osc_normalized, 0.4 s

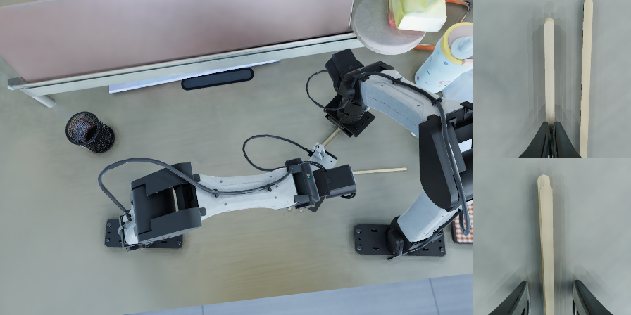R 285 -193 14, -2 -1 -100, -69 -72 2, 32. L 123 -90 24, 19 -11 -97, -54 -84 -1, 4. Camera -7 -7 860, 24 10 -97, 3 -100 -10

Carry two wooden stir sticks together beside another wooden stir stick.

[0.001, 0.004, 0.000, 0.000, 0.000, 0.000, 0.34, 0.000, 0.009, -0.005, 0.004, -0.001, 0.004, 1.00]
